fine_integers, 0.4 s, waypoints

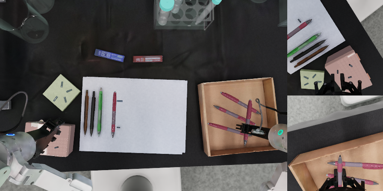R 370 -328 25, 1 0 -100, 25 97 0, 9. L 400 190 86, 1 -1 -100, -78 62 -1, 13. Camera 463 -31 594, 4 -2 -100, -7 -100 2
36958,-32770,2524,4021,31084,-44,885,40027,19045,8593,-13667,28226,-130,1318

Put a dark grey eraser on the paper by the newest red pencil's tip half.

37004,-32770,3616,3914,31111,-43,0,39865,19035,6519,-13796,28211,-35,1310
